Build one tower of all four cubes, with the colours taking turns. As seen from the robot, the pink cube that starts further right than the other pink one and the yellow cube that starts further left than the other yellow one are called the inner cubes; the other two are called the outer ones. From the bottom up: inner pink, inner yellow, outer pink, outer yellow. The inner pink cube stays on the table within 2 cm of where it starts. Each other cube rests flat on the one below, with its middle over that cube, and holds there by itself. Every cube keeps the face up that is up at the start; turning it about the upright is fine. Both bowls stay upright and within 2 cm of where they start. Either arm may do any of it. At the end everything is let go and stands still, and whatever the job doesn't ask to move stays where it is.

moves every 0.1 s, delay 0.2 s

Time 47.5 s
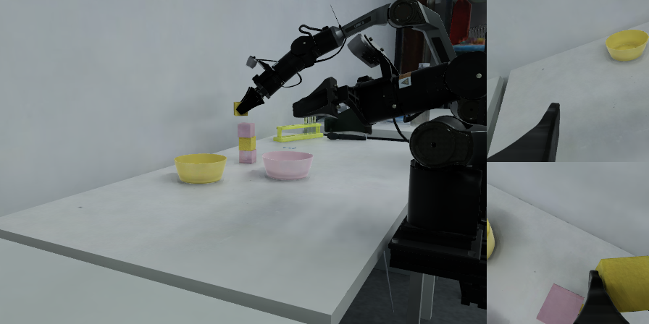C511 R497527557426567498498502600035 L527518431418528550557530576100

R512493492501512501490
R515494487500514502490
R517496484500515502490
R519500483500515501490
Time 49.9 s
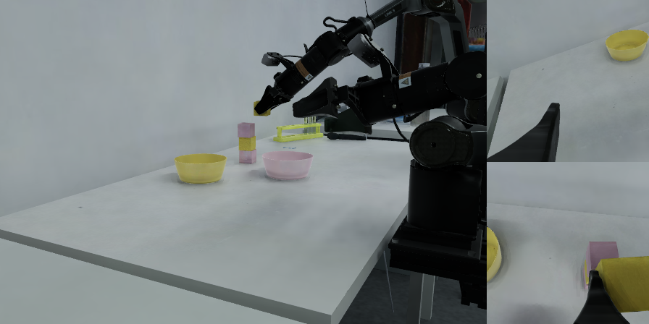C511 R510525542430566528537500593035 L527518431418528550557530576100

hold
R491502503
R483503507
R484502507
R483505508
R483506508
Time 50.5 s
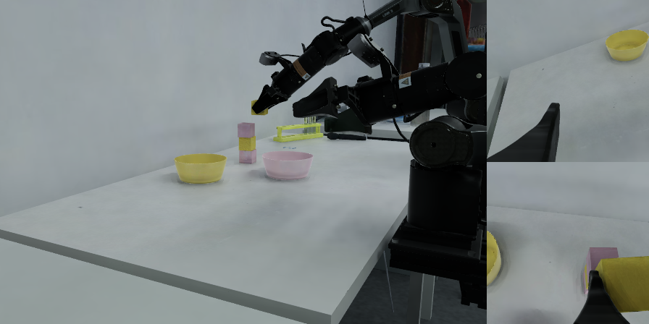C511 R508525543430566528537499593035 L527518431418528550557530576100

R482506508
R485505507
R489507505
R491508503
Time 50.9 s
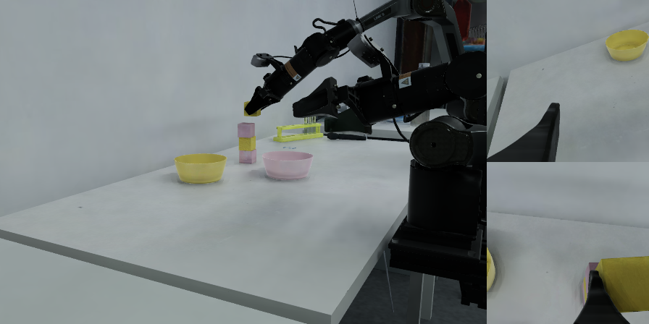C511 R504526545431566529537498593035 L527518431418528550557530576100

R492510503
R492508503
R493508502
R494508501
